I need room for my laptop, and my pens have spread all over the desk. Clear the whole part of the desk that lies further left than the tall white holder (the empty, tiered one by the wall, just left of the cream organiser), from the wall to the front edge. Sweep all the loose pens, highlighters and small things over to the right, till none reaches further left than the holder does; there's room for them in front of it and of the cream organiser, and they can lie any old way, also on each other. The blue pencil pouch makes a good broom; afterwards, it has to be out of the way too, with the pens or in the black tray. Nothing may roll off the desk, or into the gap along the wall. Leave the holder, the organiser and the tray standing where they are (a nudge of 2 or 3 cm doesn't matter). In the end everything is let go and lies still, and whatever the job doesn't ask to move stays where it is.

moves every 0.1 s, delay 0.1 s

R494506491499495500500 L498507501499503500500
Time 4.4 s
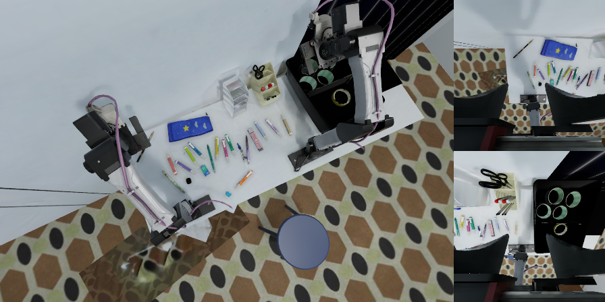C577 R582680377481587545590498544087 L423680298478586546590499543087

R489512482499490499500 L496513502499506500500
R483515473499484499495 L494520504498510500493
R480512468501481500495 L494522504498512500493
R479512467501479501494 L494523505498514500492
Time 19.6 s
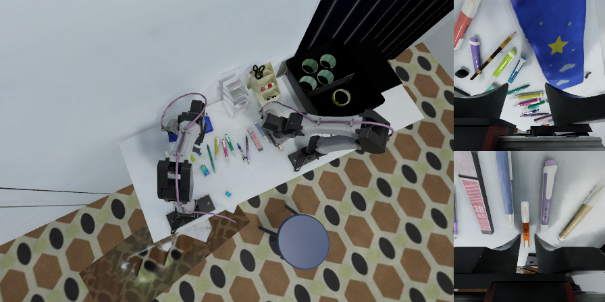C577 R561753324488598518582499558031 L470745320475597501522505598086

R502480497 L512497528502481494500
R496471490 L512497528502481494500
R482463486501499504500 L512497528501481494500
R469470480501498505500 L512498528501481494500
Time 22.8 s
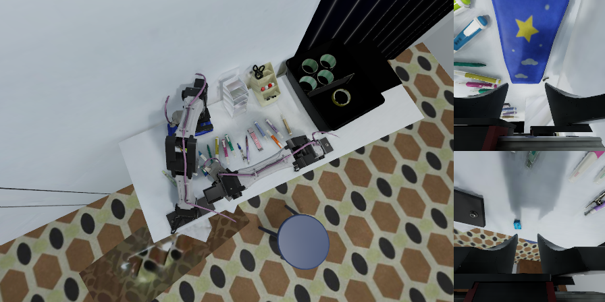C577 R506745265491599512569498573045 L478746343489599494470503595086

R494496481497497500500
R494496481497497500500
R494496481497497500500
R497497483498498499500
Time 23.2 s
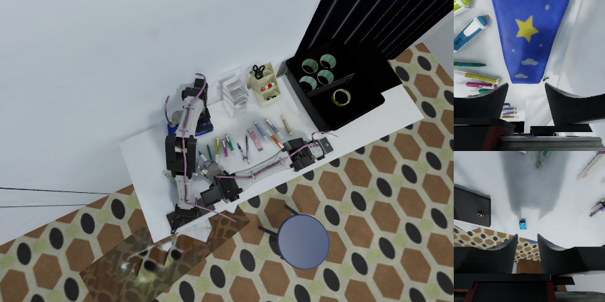C577 R504745263490599512568498573045 L478746343489599494470503595086

R499497486498498499500
R499497487497498500500
R499496488497498500500
R500496488497498500500
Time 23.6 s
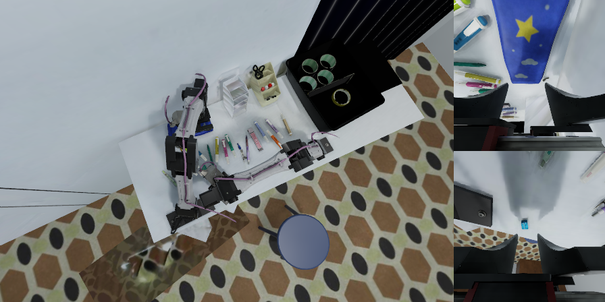C577 R504745262491599512568498573045 L478746343489599494470503595086

R500496488498498500500
R500497490
R501499494
R501500498
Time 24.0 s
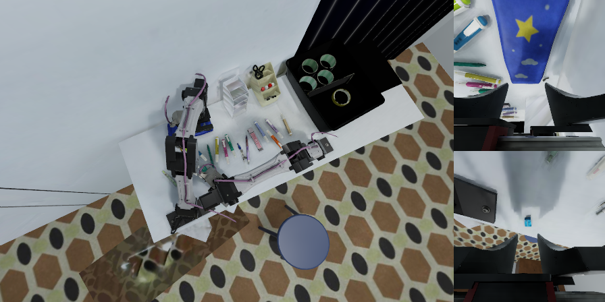C577 R503744260490599510567499575045 L478746343489599494470503595086

hold
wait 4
R499508502500499500500 L499501499501499501500
R498515503499497500500 L499503497
R499524505500497499500 L499505496
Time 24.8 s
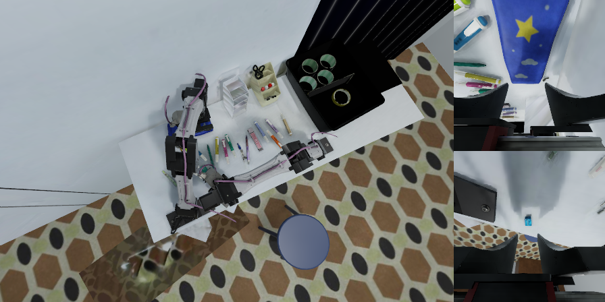C577 R503744259490599509566500575045 L478746343489599494470503595086

R503531508501496497500 L499507495
R506533509502497496500 L499507496
R506529510501498496500 L500507497
R506520510501498497500 L500507496
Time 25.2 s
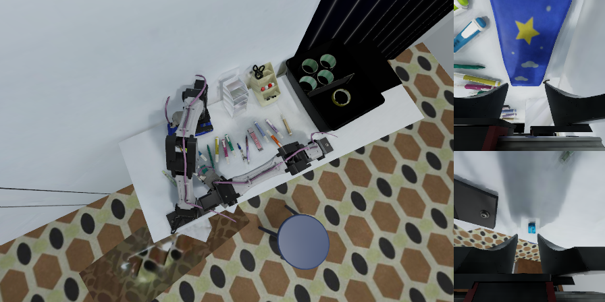C577 R502751258489599508565501576045 L478747343488599494470502595086

R505513509501499498500 L499508496
R505509509 L500509496
R504508509 L500510496
R504507509 L500510496
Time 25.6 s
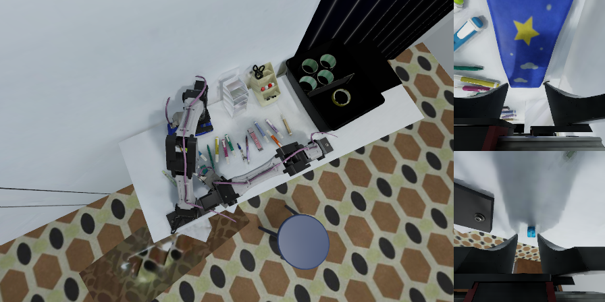C577 R502753258489599508564501576045 L478749343488599495470502595086

R504507509 L500512495
R503505508501499498460 L499512495
R503505508502499498460 L499514494
R501504505501500499474 L500512494
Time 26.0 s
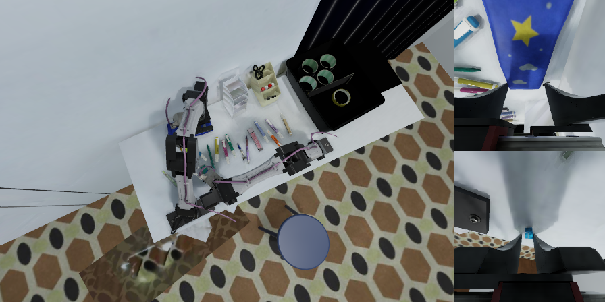C577 R503754260491599508564500577021 L478750344488599495470501595086

R501504503501500500485 L499510494
R501504503501500500485 L498509494
R501504503501500500485 L496509493
R501504503 L494509493
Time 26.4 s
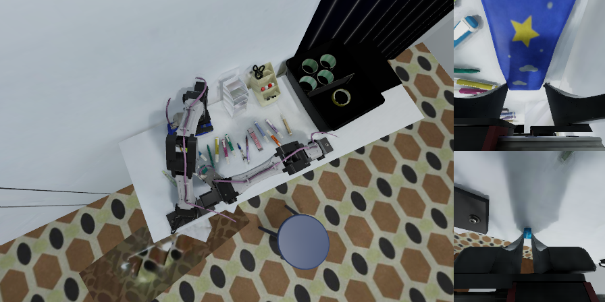C577 R503754260491599507564500577016 L478751344488599495470501595086

R501504503 L493508493
R502496502 L494506494
R503490502 L495505494
R502489501 L496504494
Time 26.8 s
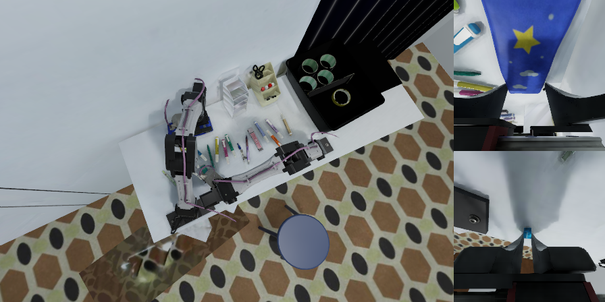C577 R503754260491599507563500577016 L476752343488599494468502595086

R503485502 L497504494
R503481502 L497503495
R504479502 L497503495
R503477502 L497502495
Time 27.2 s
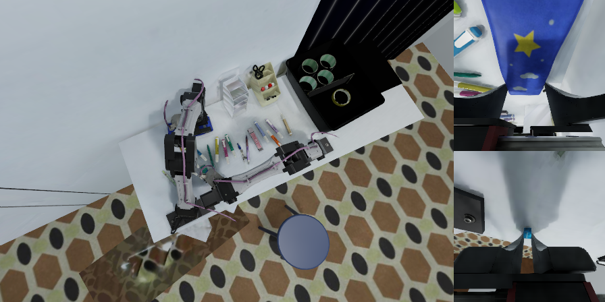C577 R505754260493599508563498577016 L475752343488599494468502595086

R503475502500500503490 L498502495
R503473502500500504490 L498502495
R501475501499500504490 L498502495
R500477501499500504490 L497502495
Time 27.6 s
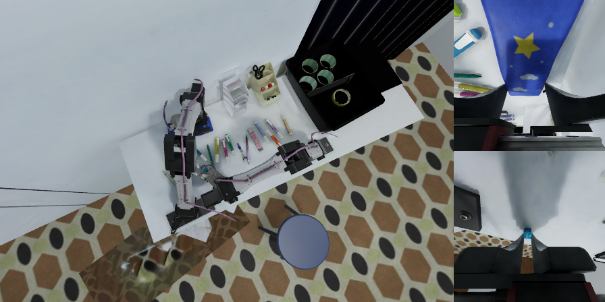C577 R506752261494599509563497577016 L474753342488599493468503595086

R500480501500500504490 L496499496
R500482501500500503490 L497497498
R499481500500500504490 L497496498
R499481500499500504490 L498496498
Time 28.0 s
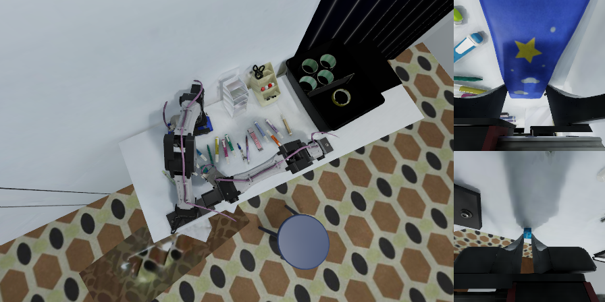C577 R507751261494599509563497577016 L474754342488599493469503595086

R497483499499500504490 L498497498
R499489500 L498497498
R500497500 L498496498
L499496499
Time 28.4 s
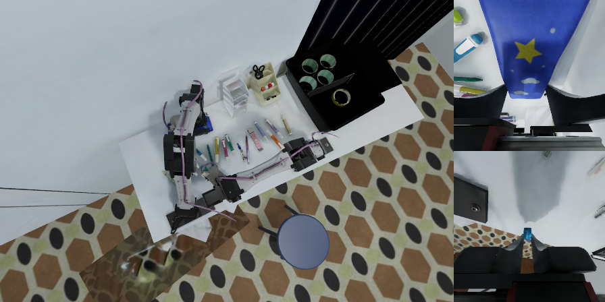C577 R506746262490599508564500577016 L474754341488599493469503595086

L499496500
L500496501
L501497501
L501497501
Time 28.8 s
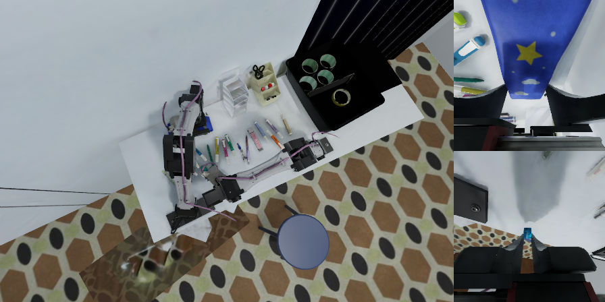C577 R506746262490599508564500577016 L473754341488599493469503595086

L501498501
L501498501
hold
hold
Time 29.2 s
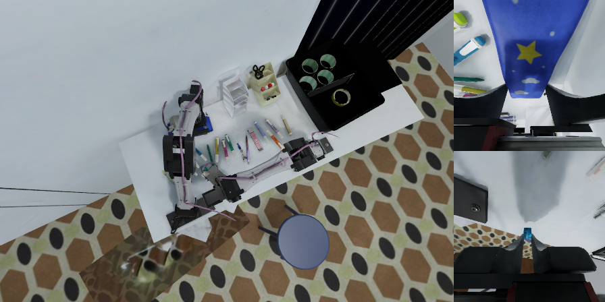C577 R506746262490599508564500577016 L473753341488599494469502595086

L501499501501500500460
L501499501501500500460
L501500500501500500460
L501500500500500500460
